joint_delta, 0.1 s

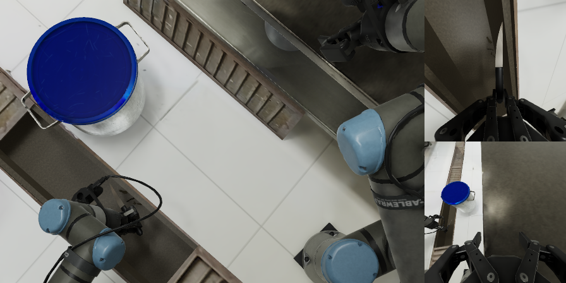R joints -109 -74 -78 -92 98 -18, 377 -433 568, 48 -2 -88, -1 -100 2, 87. L joints -77 -106 -117 -71 81 23, 418 115 32, -33 -27 -91, -8 -95 31, 18. Camera 282 -38 1436, 11 -11 -99, -69 -73 0

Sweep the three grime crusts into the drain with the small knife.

L504510506485501503482
